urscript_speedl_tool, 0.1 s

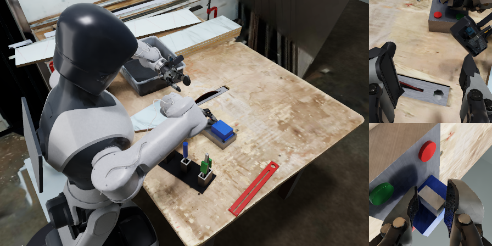R 133 970 922, 77 61 18, 50 -76 42, 28. L -5 890 1092, 73 30 -61, -64 0 -77, 61. Camera 1037, 0 73 69, 100 0 0

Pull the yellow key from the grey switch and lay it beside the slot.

speedl(in_tool([-0.029, 0.038, -0.031, 0.17, 0.36, 0.37]), a=5) # right
rq_move(212) # right
speedl(in_tool([0.000, 0.000, 0.000, 0.00, 0.00, 0.00]), a=5) # left
rq_move(128) # left
